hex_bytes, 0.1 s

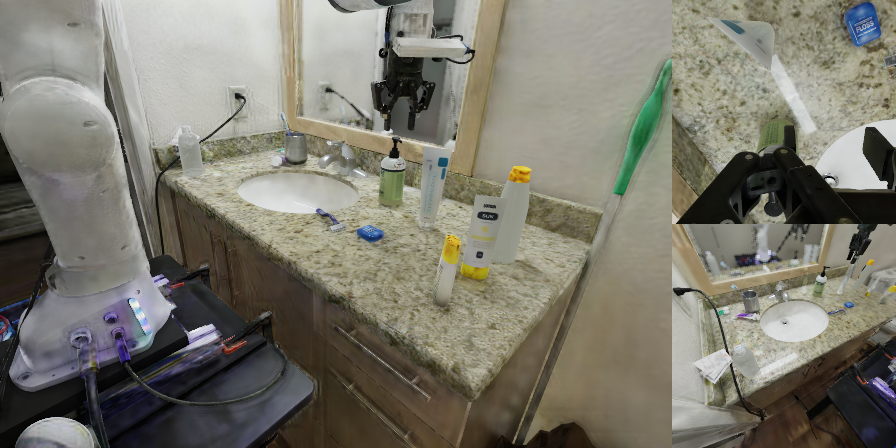R 145 146 804, 0 100 2, -97 1 -23, 54. Camera 379, 1 44 90, 100 -2 0

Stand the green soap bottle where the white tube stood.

6E77B28158017FF7C4641
